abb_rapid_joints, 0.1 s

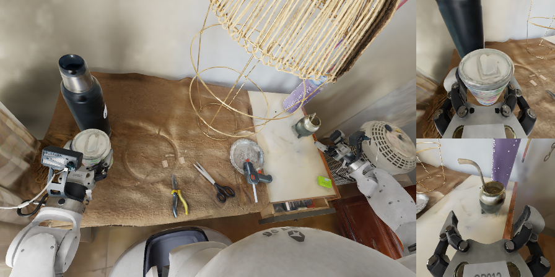R joints -110 -21 92 -64 -39 -42 -22, 452 -548 99, 91 37 -21, 38 -93 0, 125. L joints 126 -66 -98 -113 67 -13 5, 402 309 133, 96 -26 -10, -26 -97 1, 88. Camera 149 197 701, 41 -32 -85, -14 -95 29
T_ROB_R: MoveAbsJ [-109.9,-20.7,91.9,-64.1,-39.0,-42.2,-22.1], vmax, fine, tool0;
T_ROB_R: g_MoveTo 125.3;
T_ROB_L: MoveAbsJ [126.1,-66.2,-97.8,-113.0,66.5,-13.4,5.2], vmax, fine, tool0;
T_ROB_L: g_MoveTo 88.0;

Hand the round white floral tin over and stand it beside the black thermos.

T_ROB_R: MoveAbsJ [-107.8,-20.5,89.9,-62.7,-38.2,-42.0,-22.0], vmax, fine, tool0;
T_ROB_R: g_MoveTo 125.9;
T_ROB_L: MoveAbsJ [125.6,-66.3,-97.5,-112.0,67.2,-13.1,5.7], vmax, fine, tool0;
T_ROB_L: g_MoveTo 46.6;
